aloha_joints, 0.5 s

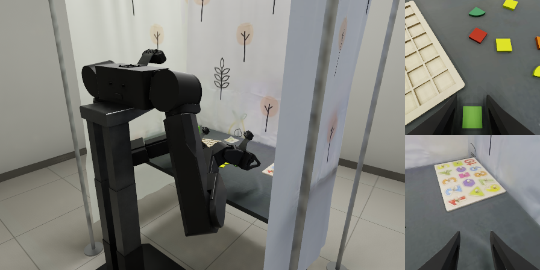R joints 13 25 21 -125 -1 -53 48, 332 -300 114, 82 -34 -45, -39 -92 0, 37. L joints 7 -3 -34 99 2 19 -59, 423 30 23, 68 -18 -71, -26 -97 -1, 37. Camera -559 -776 589, 72 60 -34, 64 -77 0
[0.129, -0.055, -0.589, 1.722, 0.032, 0.338, -1.036, 0.37, 0.220, 0.441, 0.368, -2.189, -0.023, -0.918, 0.840, 0.37]

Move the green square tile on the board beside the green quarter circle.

[0.130, -0.054, -0.590, 1.721, 0.038, 0.338, -1.109, 0.38, 0.220, 0.441, 0.368, -2.189, -0.023, -0.918, 0.840, 0.38]
